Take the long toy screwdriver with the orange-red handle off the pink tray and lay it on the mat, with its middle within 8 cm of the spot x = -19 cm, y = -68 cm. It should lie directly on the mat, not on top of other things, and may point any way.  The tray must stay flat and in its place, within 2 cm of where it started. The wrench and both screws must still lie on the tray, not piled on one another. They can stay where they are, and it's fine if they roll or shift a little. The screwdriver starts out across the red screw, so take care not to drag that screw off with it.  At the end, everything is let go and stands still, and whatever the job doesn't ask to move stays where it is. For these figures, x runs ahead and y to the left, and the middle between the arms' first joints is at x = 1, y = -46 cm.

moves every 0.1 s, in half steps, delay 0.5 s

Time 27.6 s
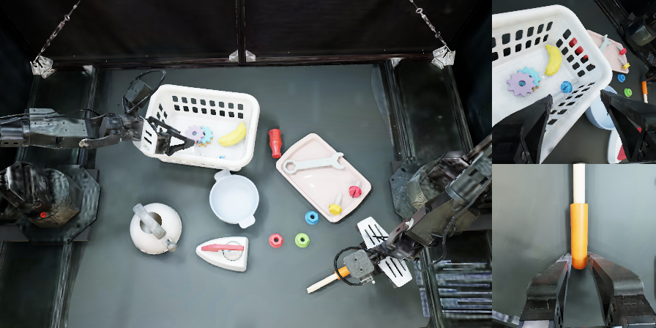C566 R563735287472595487454499589019 L463699353579555527557449436061

R496482496
R496468496
R491440491496500504500
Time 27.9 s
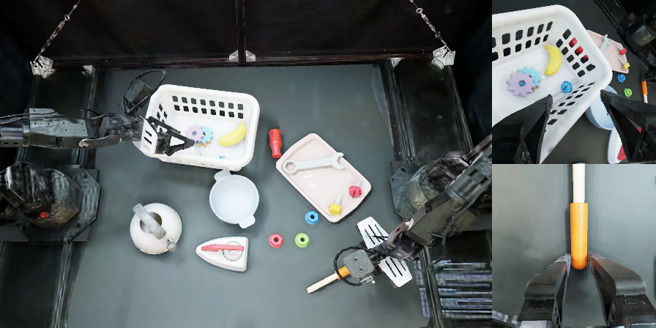C566 R563735287473595488455498589035 L463699353579555527557449436061

R490420489496500504500
R492410488496500504500
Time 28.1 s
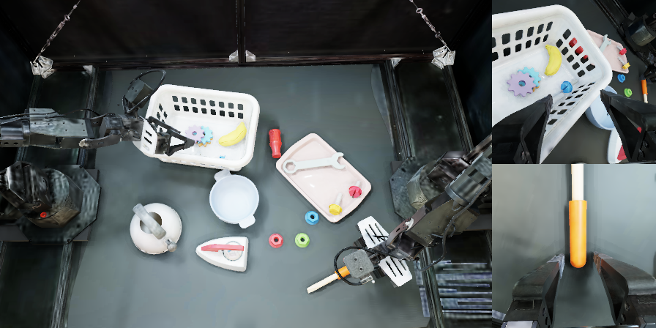C566 R564735287473596488455498589037 L463699353579555527557449436061

R493408490496500504500
R493424490
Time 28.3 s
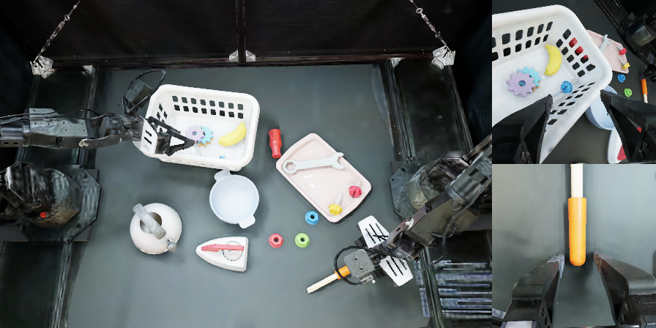C566 R564734288474596489454498589037 L463699353579555527557449436061

R493438490
R493460490
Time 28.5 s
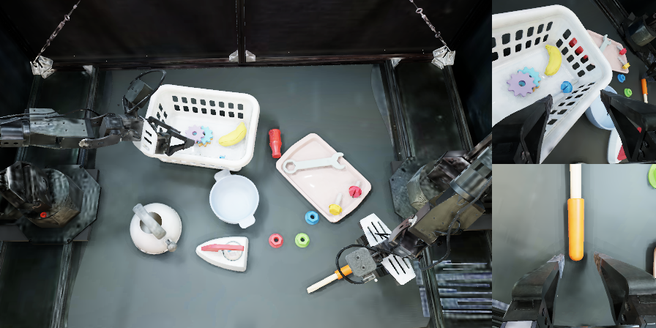C566 R564730288474596489455498589037 L463699353579555527557449436061

R493476490
R495484489496498504500
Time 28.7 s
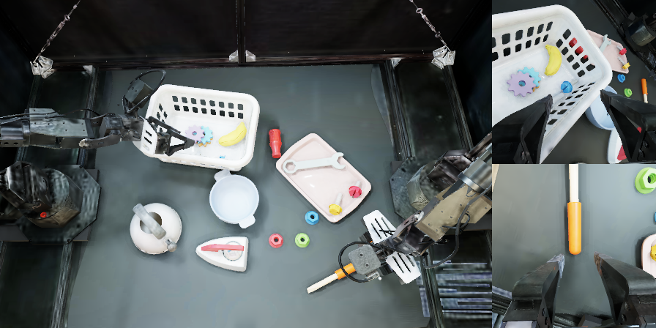C566 R564723288473596489455498589037 L463699353579555527557449436061

R493486490496498504500
R493486490496498504500
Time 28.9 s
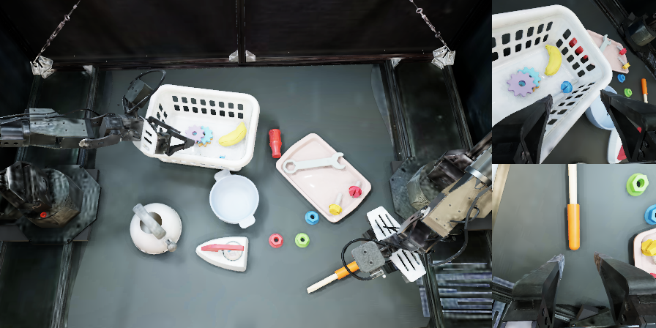C566 R564716288473596489455498589037 L463699353579555527557449436061

R493488490
R493488490
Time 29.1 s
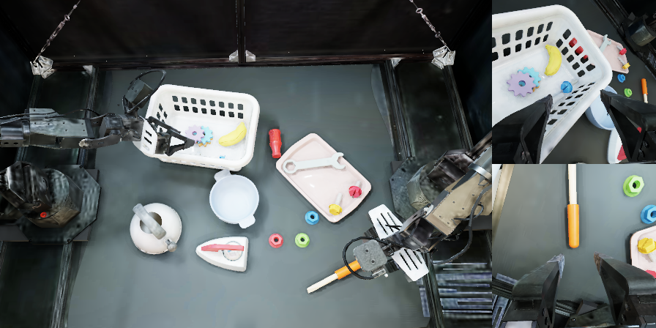C566 R564715288474596489455498589037 L463699353579555527557449436061

R493488490
R492486488
